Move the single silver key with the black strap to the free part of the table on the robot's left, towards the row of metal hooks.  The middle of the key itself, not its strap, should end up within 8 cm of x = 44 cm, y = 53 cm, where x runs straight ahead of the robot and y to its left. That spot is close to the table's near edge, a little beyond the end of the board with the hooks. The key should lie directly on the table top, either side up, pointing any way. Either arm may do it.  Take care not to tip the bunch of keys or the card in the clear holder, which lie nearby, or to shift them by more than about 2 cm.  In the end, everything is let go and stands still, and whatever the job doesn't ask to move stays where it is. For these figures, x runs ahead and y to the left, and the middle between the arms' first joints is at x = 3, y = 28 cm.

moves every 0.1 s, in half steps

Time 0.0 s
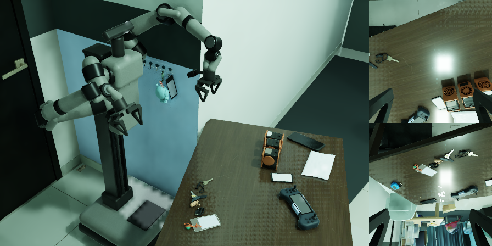C535 R447735573548582470556498583089e352729588 L524733637501600497556502583089e475652689

Re500500500
R504502498503502499500e501502498
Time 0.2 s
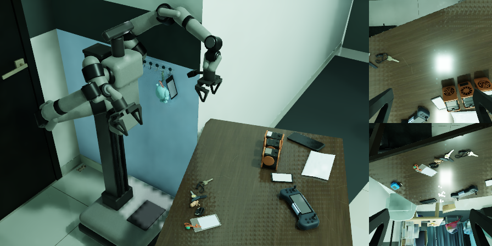C535 R447735573548582470556498583089e352729588 L524733637501600497556502583089e475652689

R507502492507504497500e502502497
R510500487509508496500e505504496
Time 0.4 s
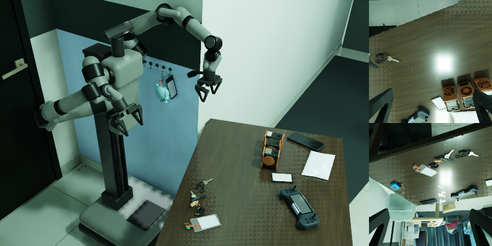C535 R447735573548583471557496582089e352730588 L524733637501600497556502583089e475652689

R513498482513512494500e506506494
R516496477515514490500e507508492
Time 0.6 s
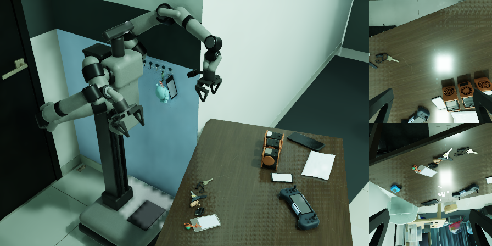C535 R448735572548583472559493580089e353730587 L524733637501600497556502583089e475652689

R517496471517516491500e510508492
R521496468520518491500e511508490
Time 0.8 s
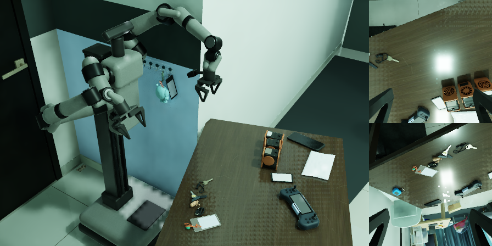C535 R451735568549583475564485575089e354731586 L524733637501600497556502583089e475652689

R524492463519520488500e513510489
R527494463522520487500e514512488
